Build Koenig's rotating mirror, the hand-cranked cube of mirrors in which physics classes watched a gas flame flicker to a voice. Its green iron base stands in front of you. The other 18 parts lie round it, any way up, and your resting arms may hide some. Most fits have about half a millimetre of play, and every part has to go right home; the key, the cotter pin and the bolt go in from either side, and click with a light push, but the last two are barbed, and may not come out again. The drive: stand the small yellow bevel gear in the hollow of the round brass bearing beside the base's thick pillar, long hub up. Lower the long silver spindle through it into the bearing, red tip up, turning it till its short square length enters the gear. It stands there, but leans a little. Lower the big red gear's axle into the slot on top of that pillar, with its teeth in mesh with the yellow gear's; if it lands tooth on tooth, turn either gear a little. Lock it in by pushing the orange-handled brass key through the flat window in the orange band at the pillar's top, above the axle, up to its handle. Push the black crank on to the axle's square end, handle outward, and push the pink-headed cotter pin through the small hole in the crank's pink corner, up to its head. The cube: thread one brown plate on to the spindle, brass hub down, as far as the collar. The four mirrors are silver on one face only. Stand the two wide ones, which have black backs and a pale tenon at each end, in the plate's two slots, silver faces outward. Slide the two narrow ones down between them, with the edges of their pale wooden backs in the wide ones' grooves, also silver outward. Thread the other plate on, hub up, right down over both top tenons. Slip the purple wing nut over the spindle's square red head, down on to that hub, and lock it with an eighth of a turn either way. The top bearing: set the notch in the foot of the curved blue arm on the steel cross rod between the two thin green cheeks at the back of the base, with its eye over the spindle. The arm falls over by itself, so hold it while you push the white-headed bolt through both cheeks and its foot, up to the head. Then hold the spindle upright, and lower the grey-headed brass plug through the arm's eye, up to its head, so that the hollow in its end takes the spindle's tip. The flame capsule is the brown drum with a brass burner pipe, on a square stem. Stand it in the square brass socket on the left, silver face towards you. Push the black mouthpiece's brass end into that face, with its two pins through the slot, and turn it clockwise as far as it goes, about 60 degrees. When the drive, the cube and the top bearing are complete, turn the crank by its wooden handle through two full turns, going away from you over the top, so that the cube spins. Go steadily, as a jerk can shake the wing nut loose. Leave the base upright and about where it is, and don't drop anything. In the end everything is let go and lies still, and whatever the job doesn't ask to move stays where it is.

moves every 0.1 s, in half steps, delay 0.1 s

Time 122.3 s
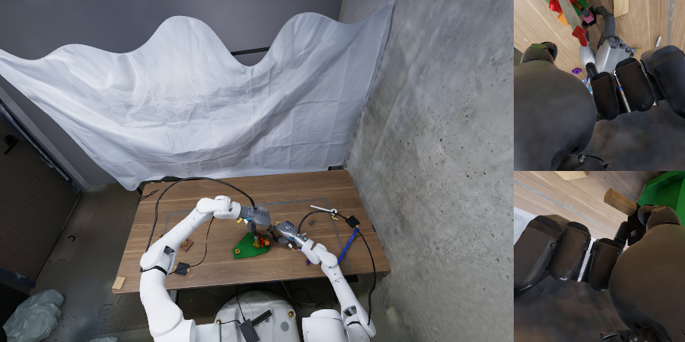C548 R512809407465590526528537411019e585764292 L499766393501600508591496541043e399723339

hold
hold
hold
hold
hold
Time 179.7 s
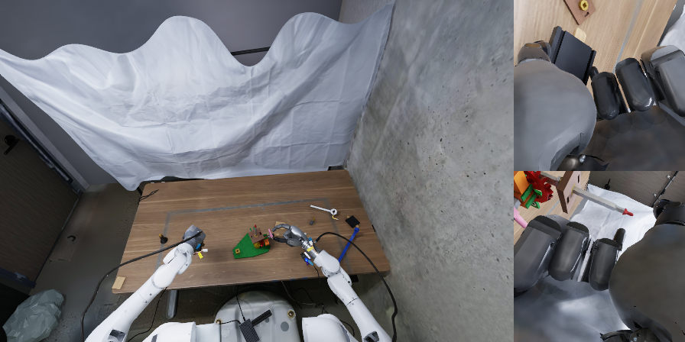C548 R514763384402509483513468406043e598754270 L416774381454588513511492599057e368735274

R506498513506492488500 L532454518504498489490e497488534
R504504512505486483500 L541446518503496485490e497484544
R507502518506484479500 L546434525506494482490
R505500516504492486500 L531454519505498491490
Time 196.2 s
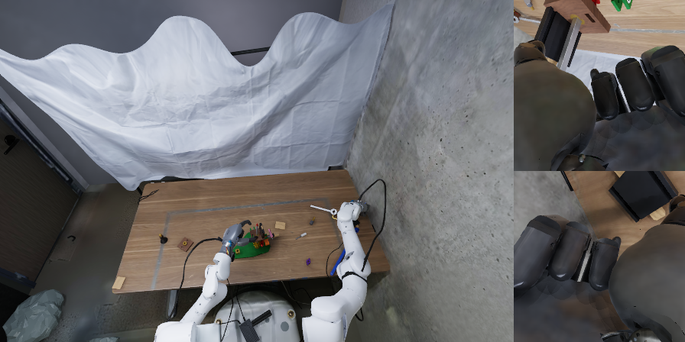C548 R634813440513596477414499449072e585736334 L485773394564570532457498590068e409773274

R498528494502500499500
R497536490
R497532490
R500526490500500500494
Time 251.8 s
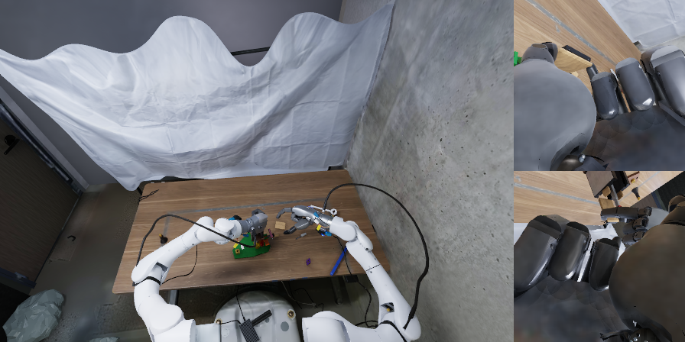C548 R523744387436573478531499405071e610735288 L490758406486554583599500516043e391730330

L497492505
L498494504
L498496504
L498496504
L498496504
L498496504
L497496503
L497496503
hold
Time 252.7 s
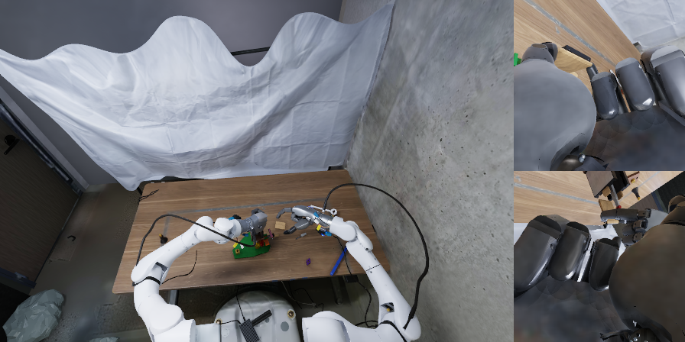C548 R523744387436573478531499405071e610735288 L490757407486553583599500517043e391730330

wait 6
L503500497501500502490
L506502495
L511504488503502503490
L514508486505504503490
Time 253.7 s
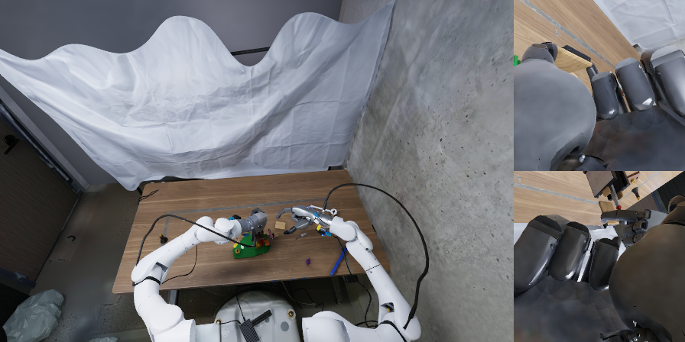C548 R523744387436573478531499405071e610735288 L490757407485552584598500517043e391730330

L511510488
L507514489
L503514495
L502514496
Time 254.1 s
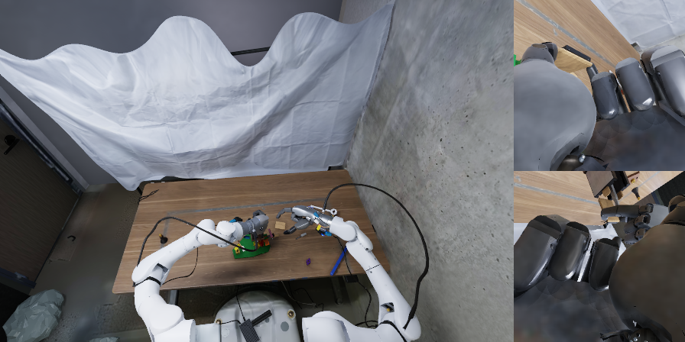C548 R523744387436573478531499405071e610735288 L491758406486549586599501516043e391731330

L502516496
L501522494
L501520494
L502526490
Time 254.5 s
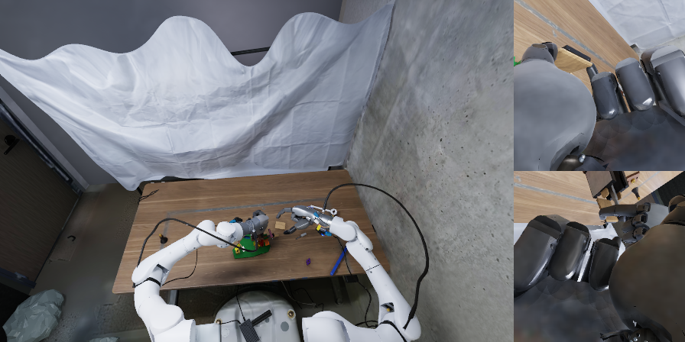C548 R523744387436573478531499405071e610735288 L491758407486548586599500517043e391732329

L501530489
L500532487
L500500500500500500490
hold
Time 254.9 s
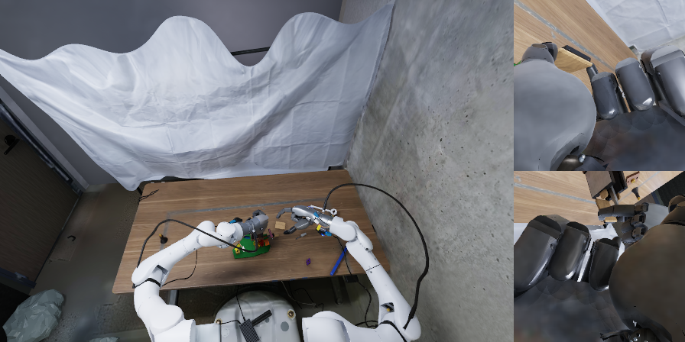C548 R523744387436573478531499405071e610735288 L491758407486547587599499517043e391732329

hold
hold
hold
L501502502490506503490
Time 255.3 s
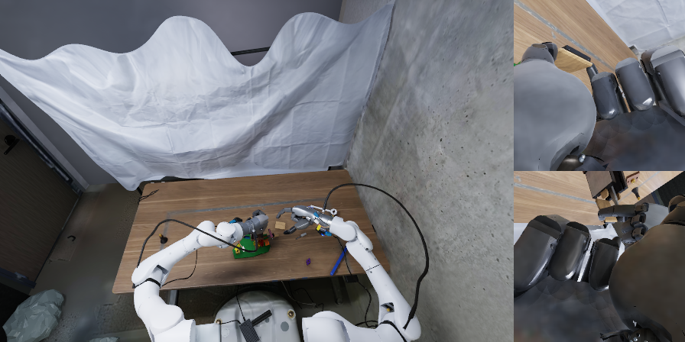C548 R523744387436573478531499405071e610735288 L491758407485548587599499517043e391732329

L500504503480510504490
L498502507487506503490
L497502505
L502504499
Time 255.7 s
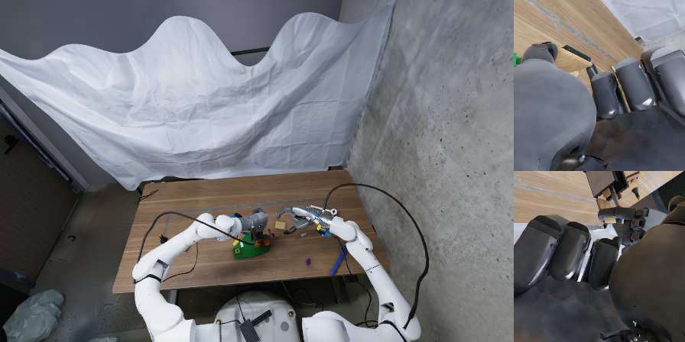C548 R523744387436573478531499405071e610735288 L491758408488554583599502513043e392729332

L503506497
L502506496
L498506494
L496508495
L495508497
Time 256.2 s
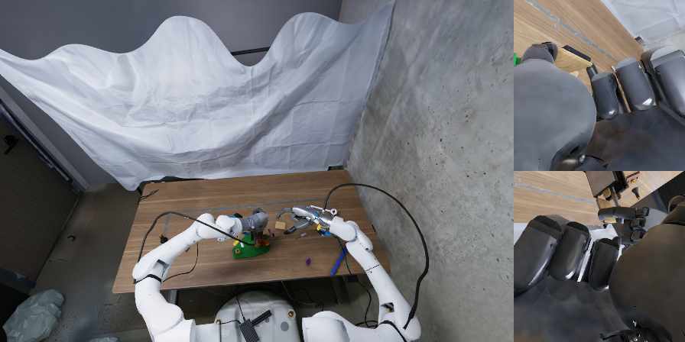C548 R523744387436573478531499405071e610735288 L491758408488554583599502513043e392729332

L496508501
L498508501
L501508502
L504508499
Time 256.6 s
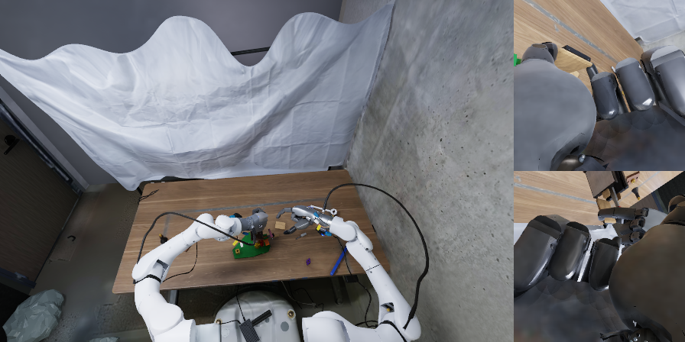C548 R523744387436573478531499405071e610735288 L491758408488554583599502513043e392729332

L505508496
L502508493
L499508493
L499508493
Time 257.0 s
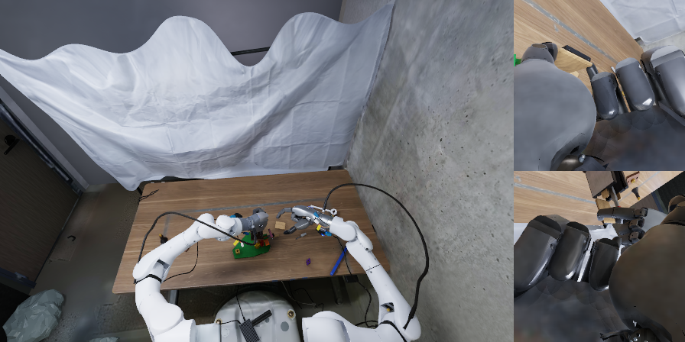C548 R523744387436573478531499405071e610735288 L491758408488554584599502513043e393729332

L496508495
L497508497
L499508498
L500508497
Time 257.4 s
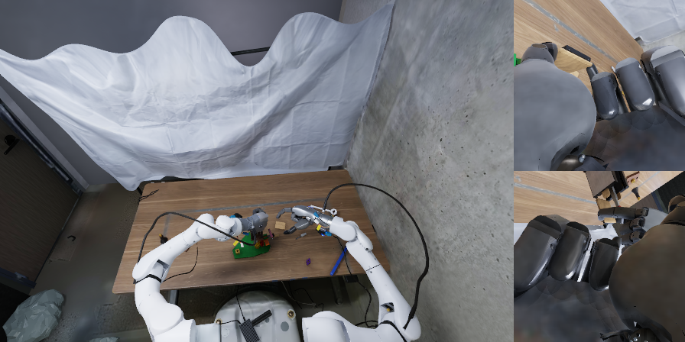C548 R523744387436573478531499405071e610735288 L491758408488554584599502513043e392729332

L499508498
L499508496
L500500500
hold
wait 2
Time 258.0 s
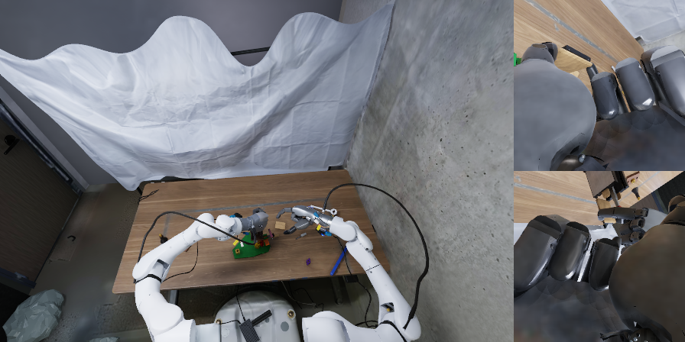C548 R523744387436573478531499405071e610735288 L491758408488554583599502513043e392728332

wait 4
L500498500
L500496500
L499492498
L500490497
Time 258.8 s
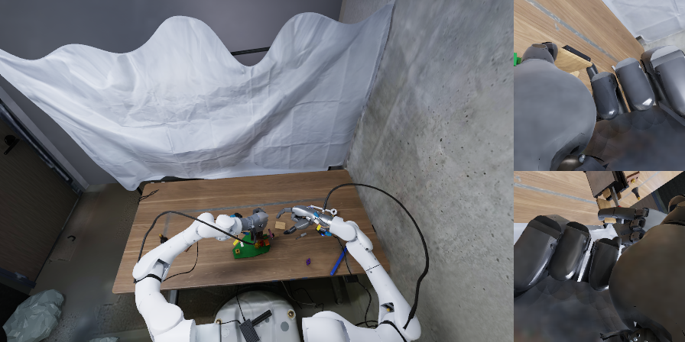C548 R523744387436573478531499405071e610735288 L491758408488555583599502513043e392728333

L499490496502502499490
L499492498
L496494501
L498496501
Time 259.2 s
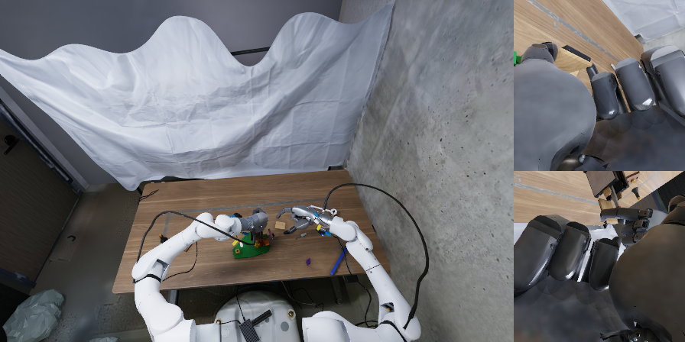C548 R523744387436573478531499405071e610735288 L491757407489555583599502511043e392728332

hold
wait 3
L500500497504502499490
L501504494506506498490
L501508492506506498490
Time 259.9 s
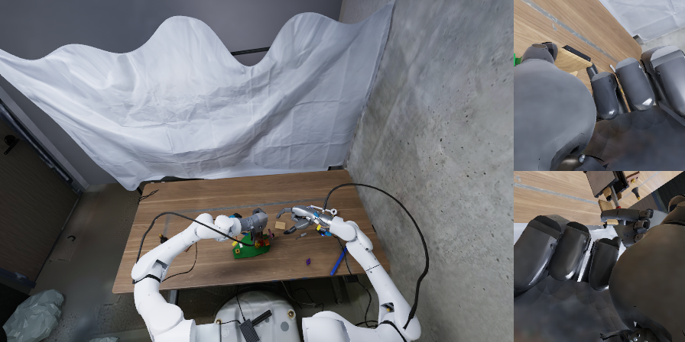C548 R523744387436573478531499405071e610735288 L491757407491553584599501510043e391728332

L499510496504504499490
L500510497
L499510498
L499512498
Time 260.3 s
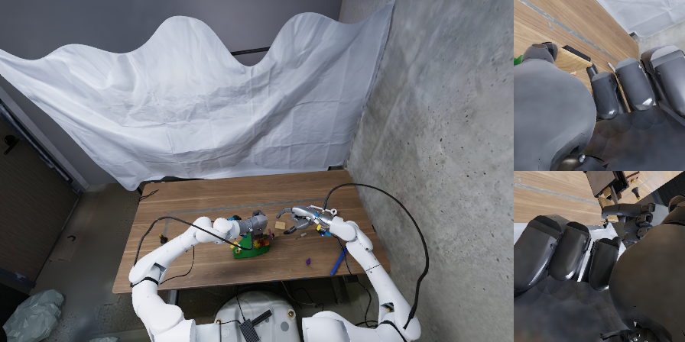C548 R523744387436573478531499405071e610735288 L491758406493551586600501508043e390730329

L499516498
L499518498
L499518498
L500516500
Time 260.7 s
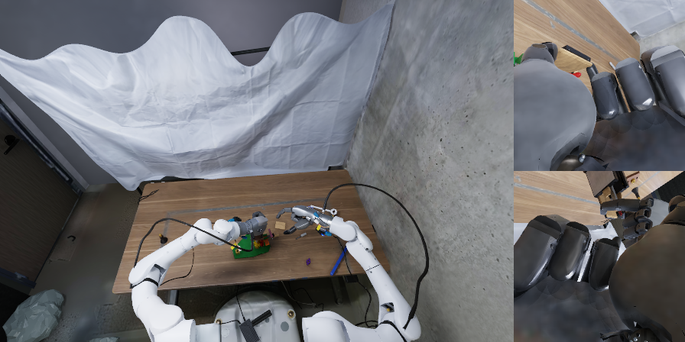C548 R523744387436573478531499405071e610735288 L491760406493551586600501508043e389731329

L500516500
L499518498
L499516498
L499516498
